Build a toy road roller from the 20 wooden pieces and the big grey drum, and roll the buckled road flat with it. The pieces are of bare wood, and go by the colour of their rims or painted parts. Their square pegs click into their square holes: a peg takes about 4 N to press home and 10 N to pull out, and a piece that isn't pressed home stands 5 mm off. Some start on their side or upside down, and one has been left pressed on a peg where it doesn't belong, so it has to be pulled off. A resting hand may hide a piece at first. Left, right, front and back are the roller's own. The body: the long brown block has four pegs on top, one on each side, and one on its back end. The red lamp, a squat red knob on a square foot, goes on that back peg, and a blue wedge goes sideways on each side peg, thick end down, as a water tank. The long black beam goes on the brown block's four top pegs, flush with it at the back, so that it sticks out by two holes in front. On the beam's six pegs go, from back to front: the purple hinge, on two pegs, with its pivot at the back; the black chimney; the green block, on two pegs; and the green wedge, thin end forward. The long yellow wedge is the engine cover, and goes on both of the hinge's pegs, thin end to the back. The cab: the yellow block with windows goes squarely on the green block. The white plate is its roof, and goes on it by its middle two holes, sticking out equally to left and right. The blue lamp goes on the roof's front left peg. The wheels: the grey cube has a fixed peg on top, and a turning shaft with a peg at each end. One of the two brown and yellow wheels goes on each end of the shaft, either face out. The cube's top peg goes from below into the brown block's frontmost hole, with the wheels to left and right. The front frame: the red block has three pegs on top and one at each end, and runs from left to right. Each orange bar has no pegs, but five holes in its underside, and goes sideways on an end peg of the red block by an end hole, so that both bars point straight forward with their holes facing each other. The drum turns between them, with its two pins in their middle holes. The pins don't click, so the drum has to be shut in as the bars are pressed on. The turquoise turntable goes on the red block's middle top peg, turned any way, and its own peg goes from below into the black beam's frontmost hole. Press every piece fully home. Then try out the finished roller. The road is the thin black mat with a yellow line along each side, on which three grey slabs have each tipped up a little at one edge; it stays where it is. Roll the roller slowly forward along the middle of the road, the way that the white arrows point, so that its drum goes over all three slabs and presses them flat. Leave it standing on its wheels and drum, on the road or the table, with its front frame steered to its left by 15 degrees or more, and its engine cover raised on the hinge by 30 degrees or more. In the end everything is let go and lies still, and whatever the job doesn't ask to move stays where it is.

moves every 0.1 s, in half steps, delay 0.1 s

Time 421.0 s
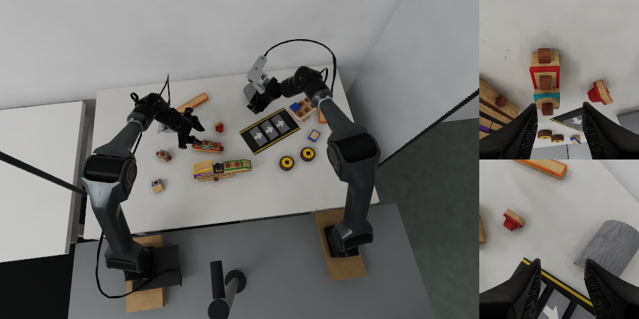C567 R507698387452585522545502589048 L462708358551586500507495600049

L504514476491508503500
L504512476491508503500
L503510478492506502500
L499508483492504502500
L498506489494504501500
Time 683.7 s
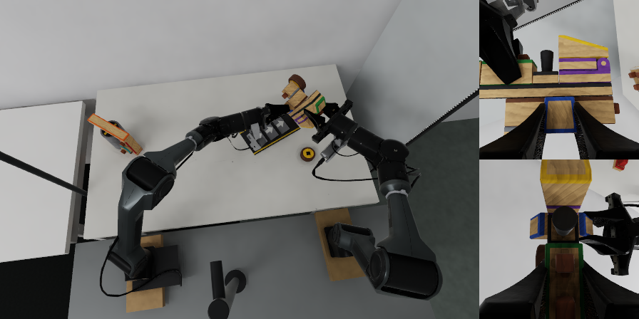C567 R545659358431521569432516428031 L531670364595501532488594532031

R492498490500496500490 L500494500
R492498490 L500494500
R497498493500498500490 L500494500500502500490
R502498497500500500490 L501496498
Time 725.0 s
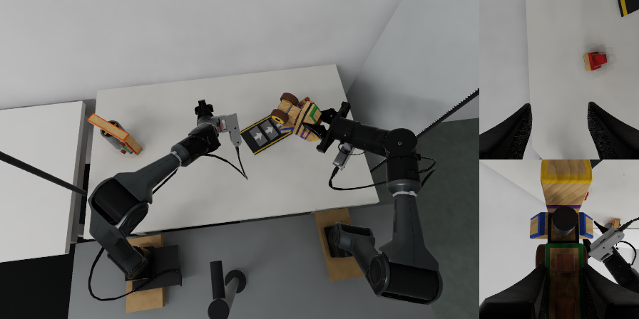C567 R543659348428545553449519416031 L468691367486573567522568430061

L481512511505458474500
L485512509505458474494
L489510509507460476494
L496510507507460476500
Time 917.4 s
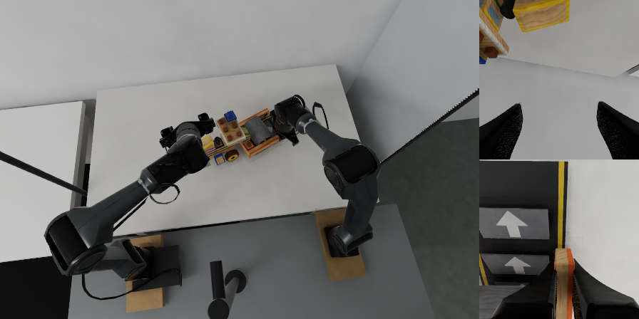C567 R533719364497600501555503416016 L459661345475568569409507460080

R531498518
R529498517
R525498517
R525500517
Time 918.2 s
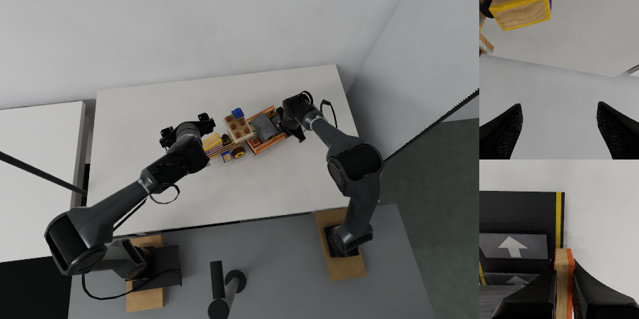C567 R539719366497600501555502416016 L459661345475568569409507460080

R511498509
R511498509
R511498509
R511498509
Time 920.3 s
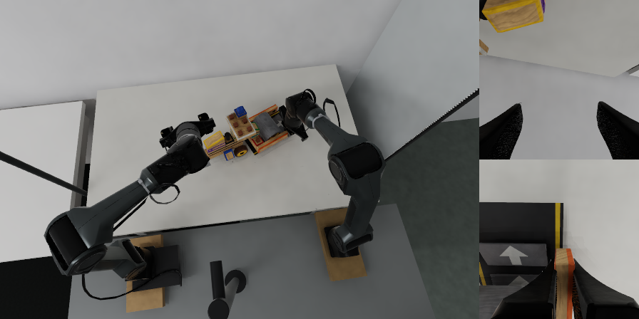C567 R541719368497600501554502416016 L459661345475568569409507460080

R527500518
R530500520
R530500520
R528500519
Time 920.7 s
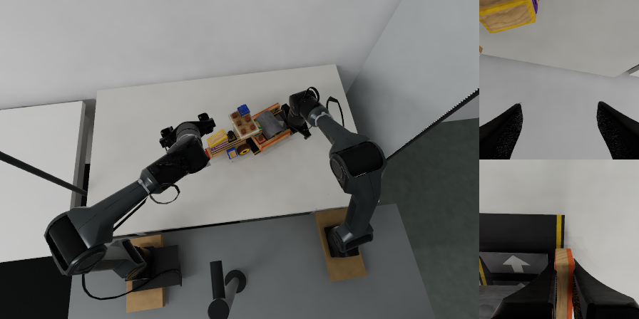C567 R544719370497600501555502416016 L459661345475568569409507460080

R528500516
R528500516
R528500516
R528500516500504500490
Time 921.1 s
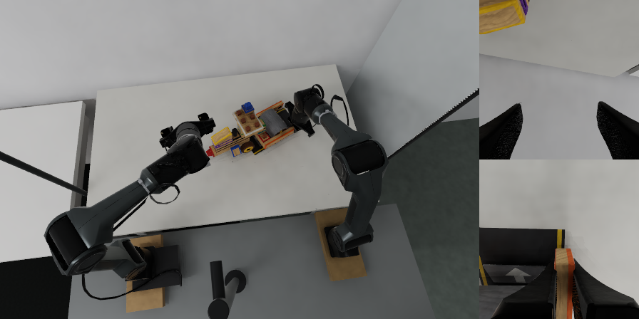C567 R547719372497600501555503417016 L459661345475568569409507460080

R528500516
R531500515
R531498515
R532498516
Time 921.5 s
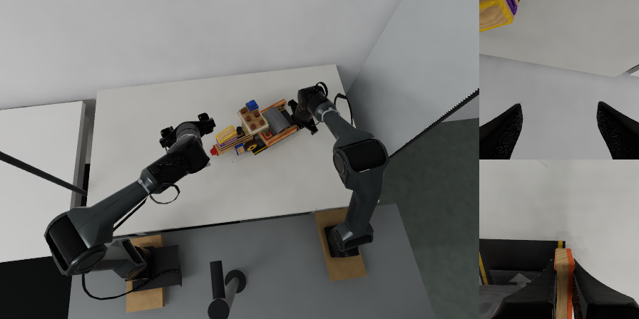C567 R549719374497600501555503417016 L459661345475568569409507460080

R532500516
R532500516
R531500515
R531498515
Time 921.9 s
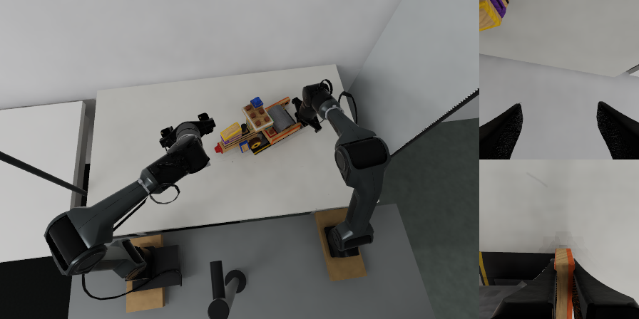C567 R553719377497600501554503416016 L459661345475568569409507460080

R529498514
R529498514
R529498514
R531498515
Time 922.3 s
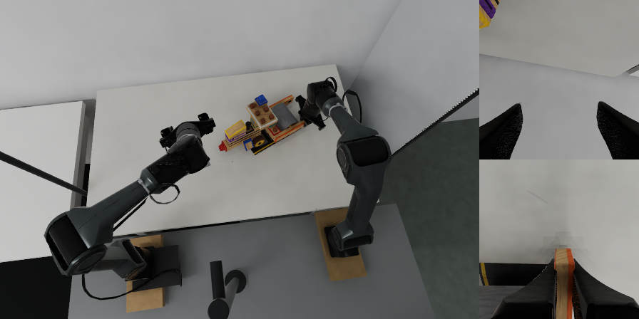C567 R557719379497600501554503416016 L459661345475568569409507460080

R531498515
R529498514
R520498513501494498490
R516498513501490498490
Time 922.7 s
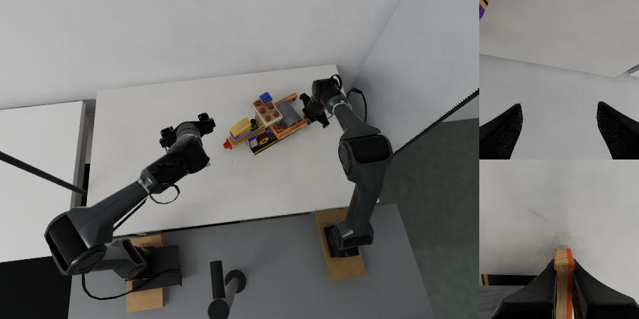C567 R560719381497600501554503416016 L459661345475568569409507460080

R510498514501484498490
R512498515501482498490
R513498516501482498490
R512498515500482500490
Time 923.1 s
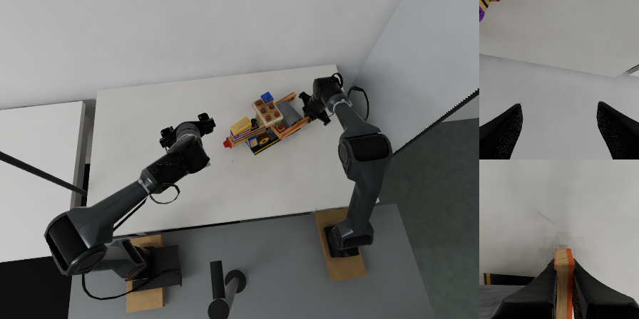C567 R560719383497600502560503420016 L459661345475568569409507460080

R512498515500482500490
R511498512500480500490
R511498509500486500490
R511498505500492500490
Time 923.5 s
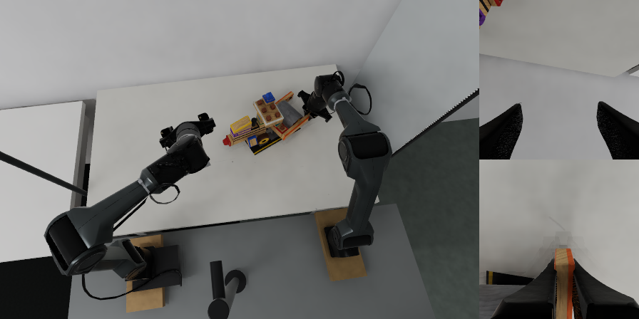C567 R560719385497600502568503427016 L459661345475568569409507460080

R512498501
R510498499
R510498499
R510498499
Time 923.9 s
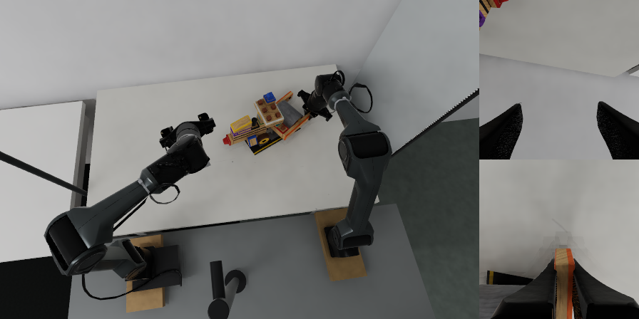C567 R560719386496600502569504428016 L459661345475568569409507460080

R508498498
R505498496
R501498496
R498498496
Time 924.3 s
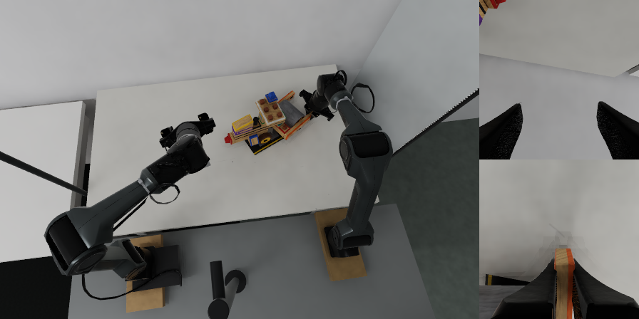C567 R562719386496600502569504428016 L459661345475568569409507460080

R498498496
R498498496
R498498496
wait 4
L509510504496492488500
L521518509492482476500
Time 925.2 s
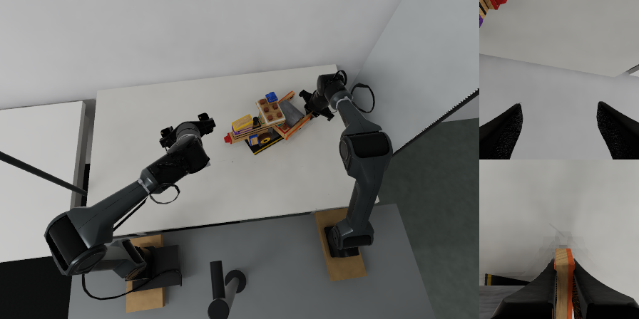C567 R562719386496600502569504428016 L459661345475568569409507459080

L529524510490476465500
L535524509489472459500
L536524507489470459500
L536522507489470459500
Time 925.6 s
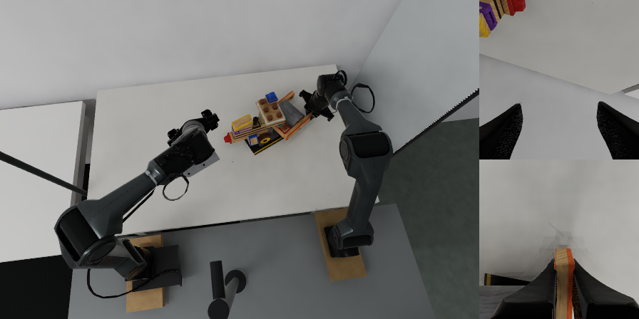C567 R562719386496600501569504428016 L462666347477575562416518448080

L537520505489470459500
L537518505488470456500
L540516505488470456500
L543516504488470456500
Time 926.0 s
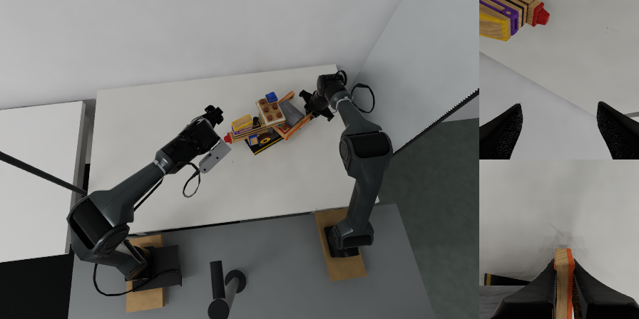C567 R562719386496600501569504428016 L467670349482582554430528434080

L547512505486470455495
L549510506486468455495
L551508507486468455492
L550506504486468455495
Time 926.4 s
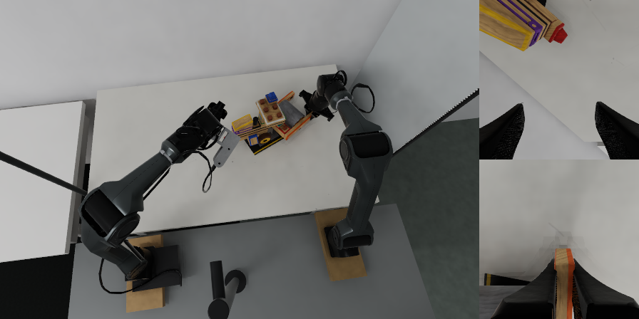C567 R562719386496600501569504428016 L473675351489588546448535422075

L550504504485468454493
L551500503485468454495
L553496504485470454492
L554492502485470454495
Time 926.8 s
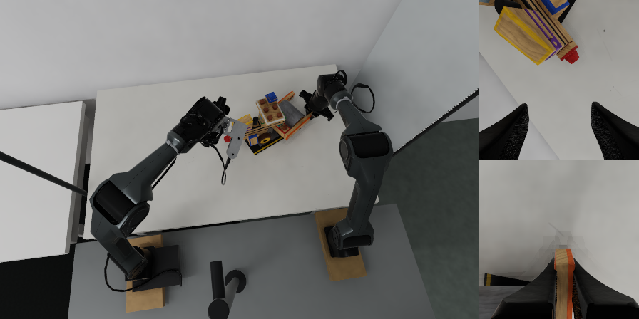C567 R562719386496600501569504428016 L478679354498592539469536412066

L554490502486472455493
L552486501485472457495
L552482501487474458492
L552478501487474458494
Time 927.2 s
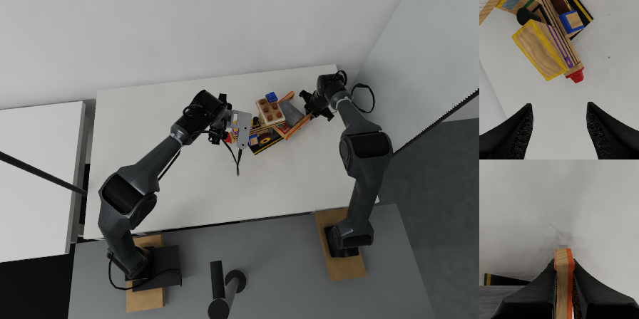C567 R562719386496600501569504428016 L484682357507595532491532406056

L552476501487476458500
L554472502486476455500
L554470502486476455500
L554466502486476455500
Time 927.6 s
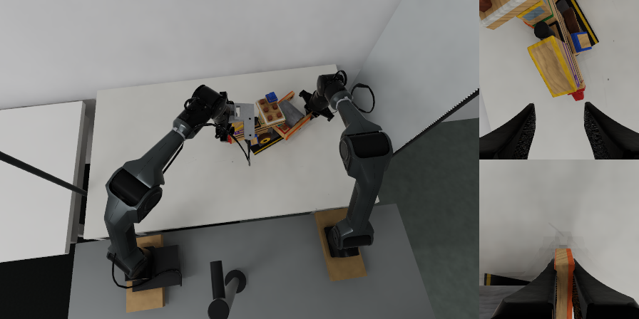C567 R562719386496600501569504428016 L488684359515595527506527404053

L555464503486476455500
L557460504486476455500
L549458499491482463500
L547454498493484464500
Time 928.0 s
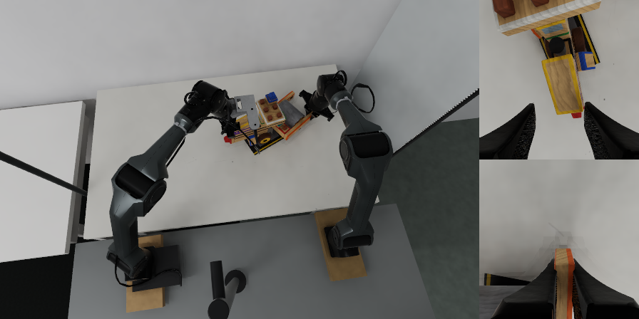C567 R562719386496600501569504428016 L492686362524594523523517404053

L545452496493486464500
L547450498491486463500
L547448498491486463500
L547446498491486463500
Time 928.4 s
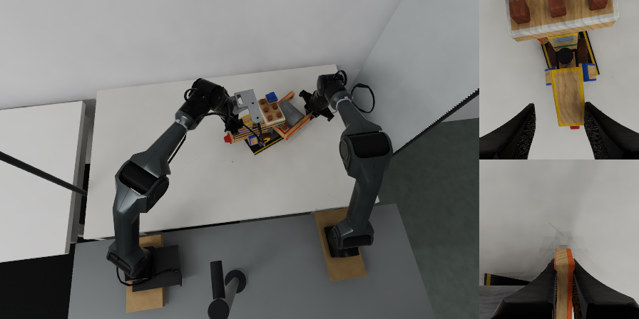C567 R562719386496600501569504428016 L494686363528594521530512405053

L545446496491484463500
L544446495494488465500
L540446493498492470500
L536446493502496472500
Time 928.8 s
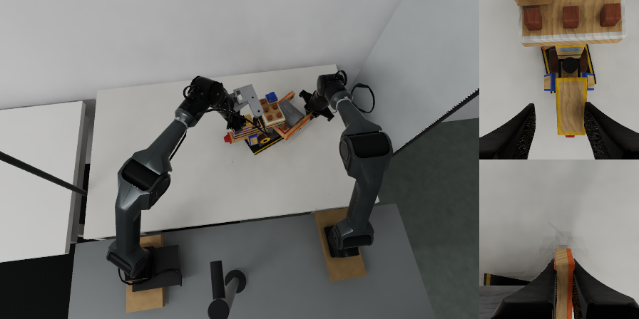C567 R562719386496600501569503428016 L496686364533593519537506407053

L536446493502496475500
L536446493502498475500
L536446493502498475500
L532450492503498478500
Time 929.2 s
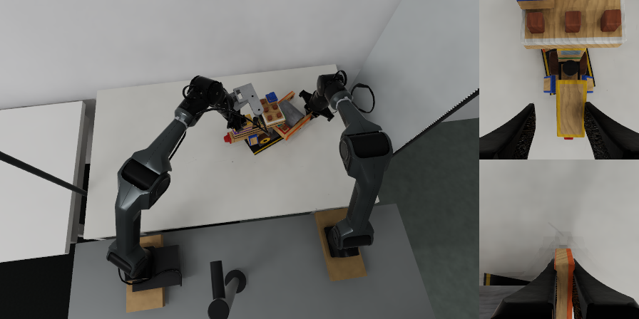C567 R562719386496600501569503428016 L497685365536591519539504408053

L523458491502498482500
L514468493501500488500
L508482496500500493500
L504496498
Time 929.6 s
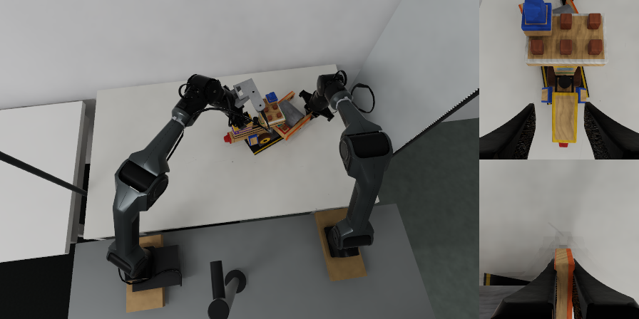C567 R562719386496600501569503428016 L500680364542588520540502408053

hold
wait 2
L499512494498504503500
L498522489495508504500
L504536491495508504500
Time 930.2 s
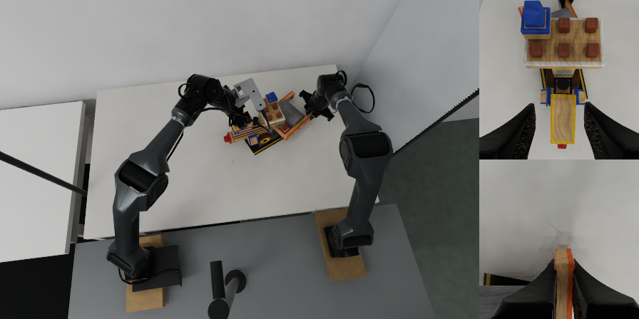C567 R562719386496600501569503428016 L500680364543588520539502408053

L512546493495506504500
L511538498
L513540502
L514544500
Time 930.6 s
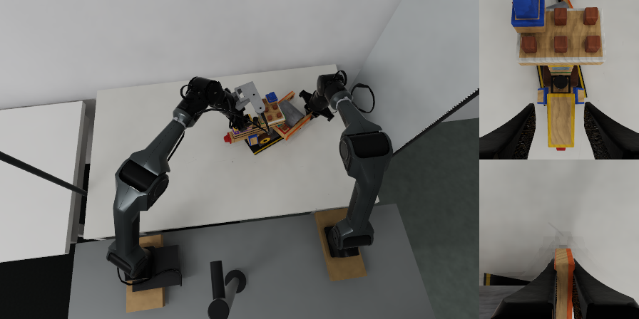C567 R562719386496600501569503428016 L500684363542589518538501408053

L516544498
L517542497
L515536495
L514532497
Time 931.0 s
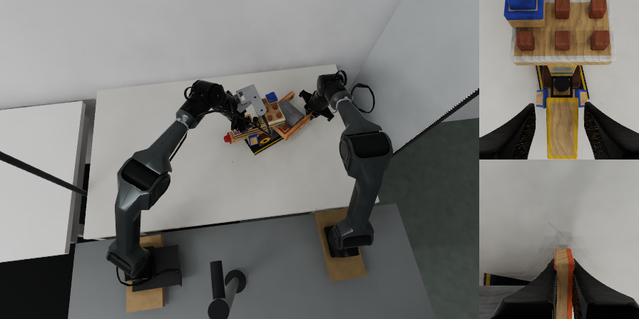C567 R562719386496600501569503428016 L501688364542589518538501408053

L514532497
L514534497
L512530496
L512526493
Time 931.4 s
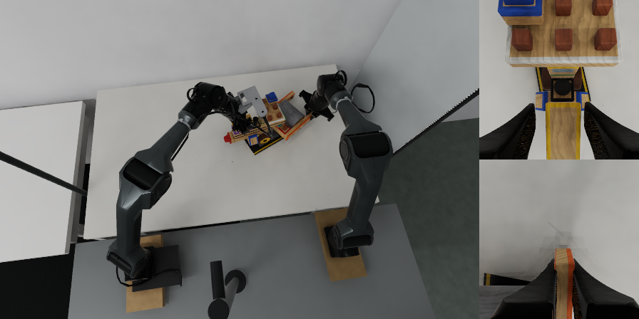C567 R562719386496600501569503428016 L502690365542589518538501408053

L510524492
L509522494
L509520494
L509518494
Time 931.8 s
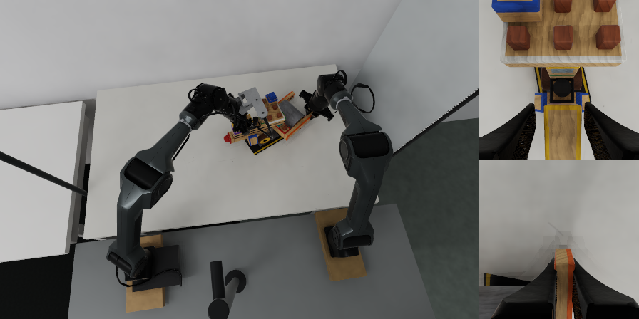C567 R562719386496600501569503428016 L502691364542589518538501408053

L507518493
L507516493499504502495
L507516493499504502495
L506514494499502502495
L505510496497502501495
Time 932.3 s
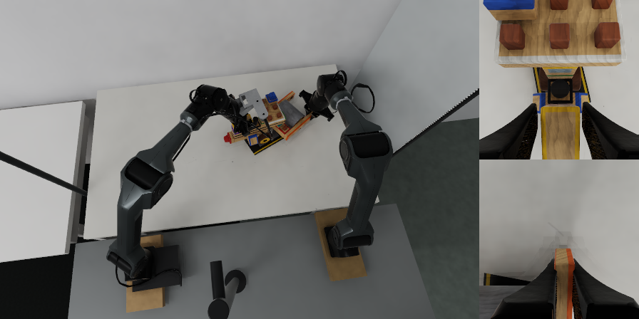C567 R562719386496600501569503428016 L503692364542589518537501407048

L501506498497500501495
L500500500500500500495
L500496500500500500495
L500496500500500500495
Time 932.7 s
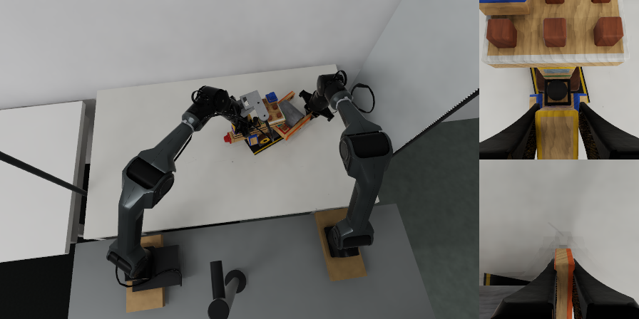C567 R562719386496600501569503428016 L503694364542589516537500407041

L500496500500500500495
L500496500500500500495
L500496500500500500495
L498498499500500500495
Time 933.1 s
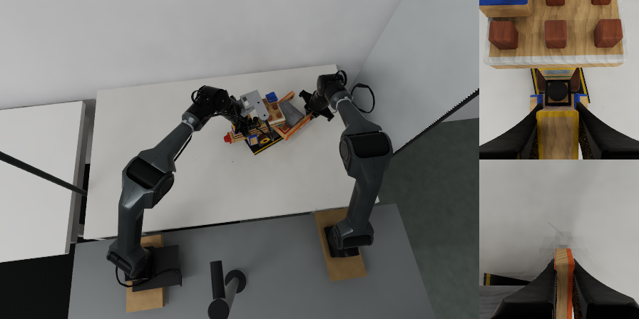C567 R562719386496600501569503428016 L504694364542589517537500407034

L498500499500500500495
L498500499500500500495
L498500499500500500495
L498500499500500500495
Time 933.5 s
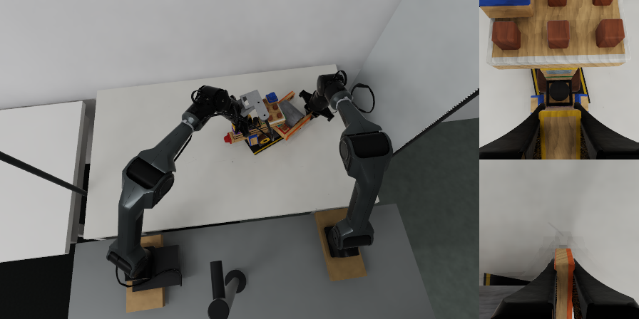C567 R562719386496600501569503428016 L504694364542589517537500407031

L498500499500500500508
hold
hold
hold
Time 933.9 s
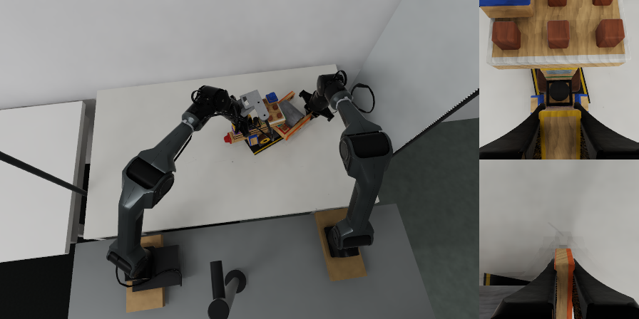C567 R562719386496600501569503428016 L504694364542589517537500407031

L496500499502500494500
L493498500505500489500
L492494502505498484500
L493488500508498481500
